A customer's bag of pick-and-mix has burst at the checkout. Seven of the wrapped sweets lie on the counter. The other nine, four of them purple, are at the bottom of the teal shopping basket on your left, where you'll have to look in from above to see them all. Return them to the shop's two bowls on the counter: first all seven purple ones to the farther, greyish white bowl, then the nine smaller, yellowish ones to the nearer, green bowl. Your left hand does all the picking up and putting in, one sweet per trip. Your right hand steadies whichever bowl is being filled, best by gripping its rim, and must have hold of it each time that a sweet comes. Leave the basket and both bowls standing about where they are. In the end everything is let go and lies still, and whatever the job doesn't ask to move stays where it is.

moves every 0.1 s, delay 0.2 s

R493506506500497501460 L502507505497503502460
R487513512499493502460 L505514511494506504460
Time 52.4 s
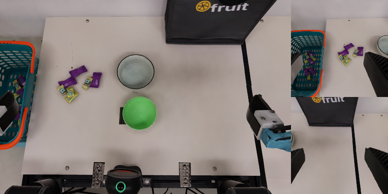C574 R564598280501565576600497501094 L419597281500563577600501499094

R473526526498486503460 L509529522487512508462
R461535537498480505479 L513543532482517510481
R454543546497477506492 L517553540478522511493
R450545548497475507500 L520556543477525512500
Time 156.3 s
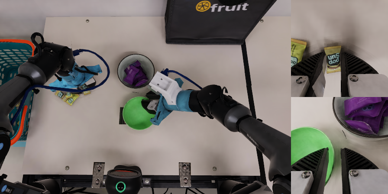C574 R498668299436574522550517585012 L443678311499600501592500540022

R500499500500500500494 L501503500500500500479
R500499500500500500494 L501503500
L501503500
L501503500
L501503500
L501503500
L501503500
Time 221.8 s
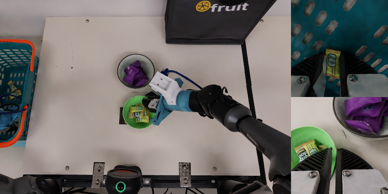C574 R498668299436574522550517585007 L368714285498600501577501563021

L503503497
L503503497
L503503497
L503503498
L503503497
L503503497
L503503497500500499514
L503503497500500499509
L503503497499500499506
L505503498
L505503498
L505503498
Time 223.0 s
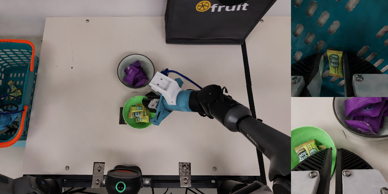C574 R498668299436574522550517585007 L367714284498600501578501563030

L505503498
L505503498
L505503498
L505503498
L505503498499500499471
L505503498499500499471
L504503497499500499479
L504503498499500499479
L504503498499500499479
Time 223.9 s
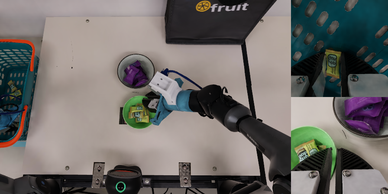C574 R498668299436574522550517585007 L368714285498600501578501563022

L504503497
L504503497
L504503498
L504503497
L504503497
L504503497
L504503497
L504503498
L505492498
L505481499501501499490
L508457500502502498490
L508434504505504499490
L511419505507505499490
L515415505508506500490
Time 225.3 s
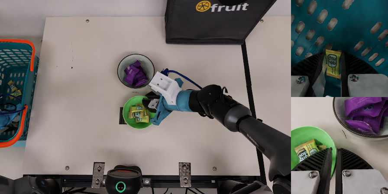C574 R498668299436574522550517585007 L369707285499600503578499562022

L524416503508508500490
L529417502508510501490
L540421503509513503490
L547424504510514504490
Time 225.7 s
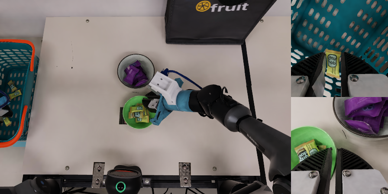C574 R498668299436574522550517585007 L372681287497599512582495556022

L558434505511515505490
L567444504511516504490
L575458501511517502490
L579468498510518501490
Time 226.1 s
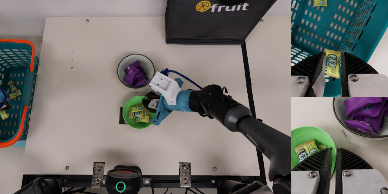C574 R498668299436574522550517585007 L387658290495597524591495541022

L581477496510518500490
L582482496510519500490
L581486496511519498490
L580487498512519497490
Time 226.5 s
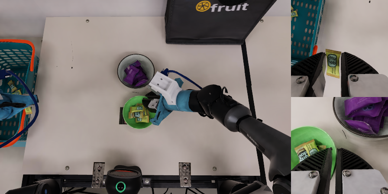C574 R498668299436574522550517585007 L414648291500594535598493518022

L579488499513519496490
L580488499513520496490
L581490498513520496490
L581493498512519496490
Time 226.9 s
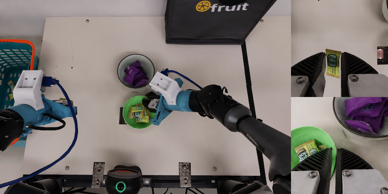C574 R498668299436574522550517585007 L441646290512589543599490493022

L581501497511519496490
L581506496510519497490
L574516493509518498490
L567523491507516499490
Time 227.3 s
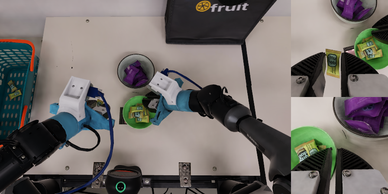C574 R498668299436574522550517585007 L468648288525584548594491468022

L550528490504512500490
L535531489501508502490
L520525491500504502490
L511519493499502502490
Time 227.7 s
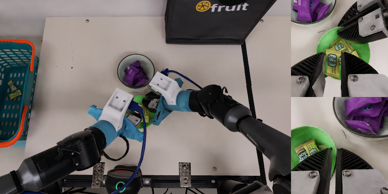C574 R498668299436574522550517585007 L488658286532582548587495452022

L505508496
L503500498
L502496499
L501496499
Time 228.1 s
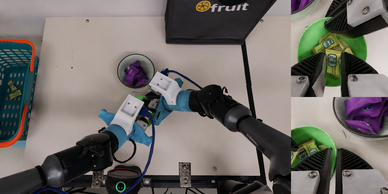C574 R498668299436574522550517585007 L491665284530584546586497449022

L501496499
L501496499
L501496499
L501497499
L501497499
L500497500
L500498500
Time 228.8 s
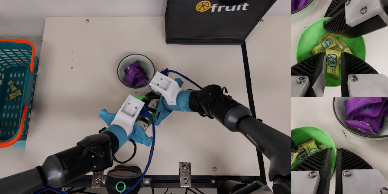C574 R498668299436574522550517585007 L492665284531583546586497449022

hold
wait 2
L499500501501500500514
L499500500500500500510
L499500500500500500507
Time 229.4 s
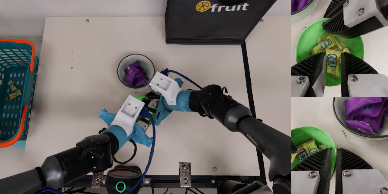C574 R498668299436574522550517585007 L492664283531583546586496449023

hold
hold
hold
L499493501503506504500
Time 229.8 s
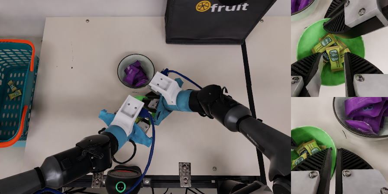C574 R498668299436574522550517585007 L492664283531583547586496449031

L498487502506513507500
L486473507509519513500
L475460512510522516500
L451461517505518518500
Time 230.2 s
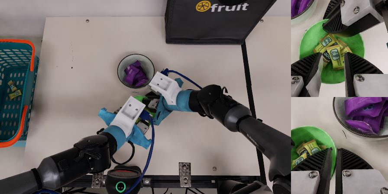C574 R498668299436574522550517585007 L491662283531583547581503441031

L433468519500513518500
L421481517495507517500
L418488516492504515500
L417492516491502512500
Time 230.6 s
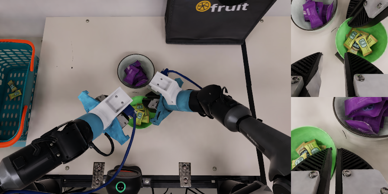C574 R498668299436574522550517585007 L474651289524586545567519428031

L418493516491502511500
L419494516491502510500
L419494517491502509500
L418497517490502507500
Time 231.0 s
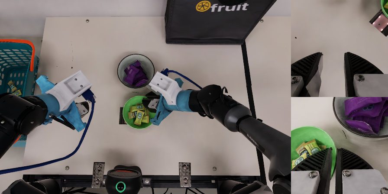C574 R498668299436574522550517585007 L445648295511593536563521426031

L418501517490503506500
L419508517490504505500
L420512517490504504500
L422523517489505503500
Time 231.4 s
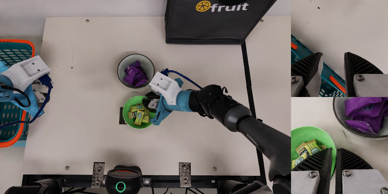C574 R498668299436574522550517585007 L416647301503596527562519424031

L425532517489505501500
L431544517490506501500
L436553517490506500500
L441561518492506500500
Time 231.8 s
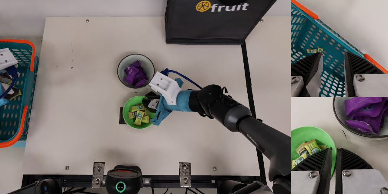C574 R498668299436574522550517585007 L390655306500599516558513420031

L443566519493506502500
L447568518495507502500
L451568516495506503500
L458559513496506502500
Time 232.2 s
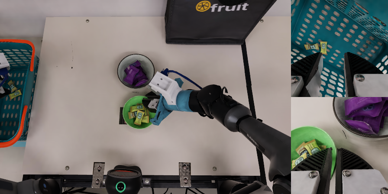C574 R498668299436574522550517585007 L372675312502600506553504415031

L464551511497505502500
L473537508499504502500
L480527507499503502500
L488516504
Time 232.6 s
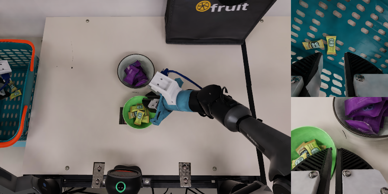C574 R498668299436574522550517585007 L359695315501600501549501413031

L492508503
L495504501
L496503500
L496503500
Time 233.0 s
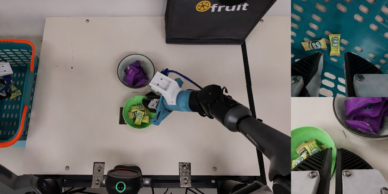C574 R498668299436574522550517585007 L356699317500600500547500412031

L496503500
L497503500
L498502499
hold
hold
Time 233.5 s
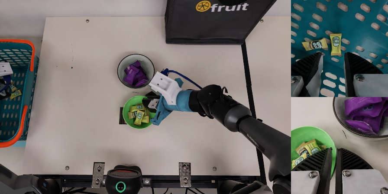C574 R498668299436574522550517585007 L356700317500600500546500411031

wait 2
L501508501
L503516502500499500500
L503525501
L503530500
L504529499
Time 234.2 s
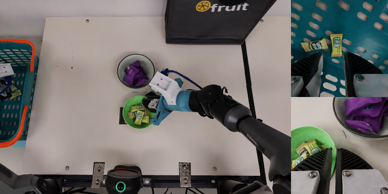C574 R498668299436574522550517585007 L355703317499600500546501411031

L505526498
L505520497
L505516497
L505512497
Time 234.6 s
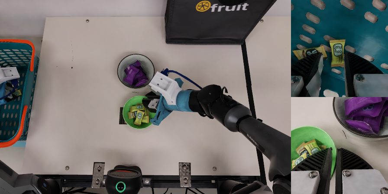C574 R498668299436574522550517585007 L355711318499600501546502411031

L506511496
L507511495
L507511495
L506511495
L506510496
L506510496
L506510495
L506505493
L506499491
L506502491
L506504492
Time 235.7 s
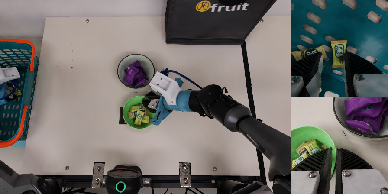C574 R498668299436574522550517585007 L354712318498600502546502411031

L503504497
L502505498
L502506498
L502504498
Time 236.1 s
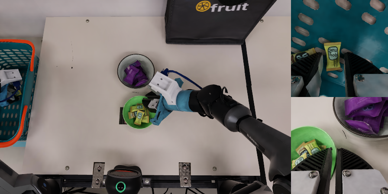C574 R498668299436574522550517585007 L356713316499600500546501411031

L502503498
L502503498
L502504498
L502503498
L502503498
L502503498
L502503498
L502503498500499499469
L502503498500499499469
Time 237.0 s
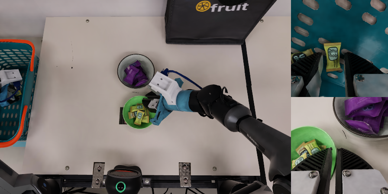C574 R498668299436574522550517585007 L356714316499600500547501411031

L501503498500499499479
L502503499500499499479
L502503499500499499479
L502503499
L502503499
L502503499
L502503499
L502503499
L502503499
L502503499
L502503499
L506492497
L510482496501498498490
L519460492503497496490
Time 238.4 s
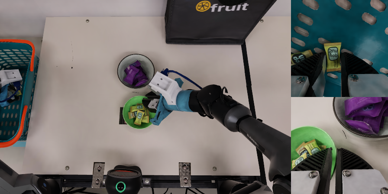C574 R498668299436574522550517585007 L356714316499600501547501411022

L526438491505496494490
L530420492507496494490
L533415491507497493490
L538416487507498493490
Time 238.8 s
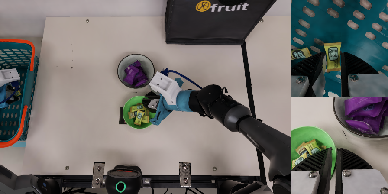C574 R498668299436574522550517585007 L361703314502600504550502414022

L542418485507498492490
L548422485508499492490
L554426485508499492490
L564435484508500491490
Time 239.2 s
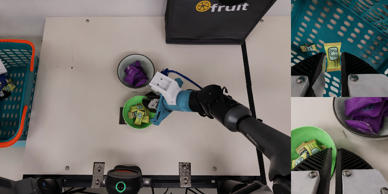C574 R498668299436574522550517585007 L371677310507599513554507416022

L571443483507500490490
L579456483506501489490
L584465482505501489490
L587474482504502489490
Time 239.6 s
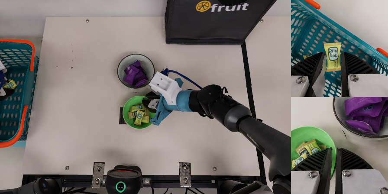C574 R498668299436574522550517585007 L389658306514597522555510417022

L588479482504503489490
L587484483504503488490
L587486483503503488490
L585488485504503488490
